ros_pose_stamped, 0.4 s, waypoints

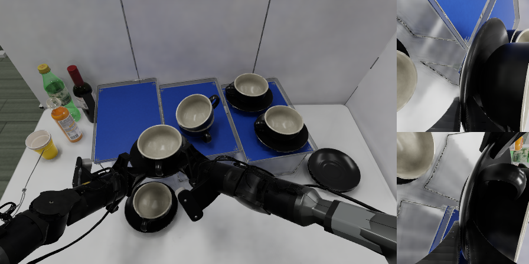R 304 48 206, 53 63 -57, 38 43 82, 5. L 288 147 204, 67 -49 -56, 45 -33 83, 5. Camera 1 8 732, 61 0 -79, 0 -100 0
right_pose: {position: {x: 0.3044, y: 0.0484, z: 0.2060}, orientation: {x: 0.307, y: 0.832, z: 0.434, w: 0.155}}
right_gripper: {position: 0.0046}
left_pose: {position: {x: 0.2880, y: 0.1467, z: 0.2043}, orientation: {x: 0.787, y: 0.398, z: 0.214, w: 0.419}}
left_gripper: {position: 0.0046}

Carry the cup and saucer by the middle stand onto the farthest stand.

right_pose: {position: {x: 0.3867, y: 0.1487, z: 0.2011}, orientation: {x: 0.375, y: 0.794, z: 0.437, w: 0.194}}
right_gripper: {position: 0.0000}
left_pose: {position: {x: 0.3886, y: 0.2425, z: 0.1995}, orientation: {x: 0.815, y: 0.340, z: 0.170, w: 0.437}}
left_gripper: {position: 0.0000}
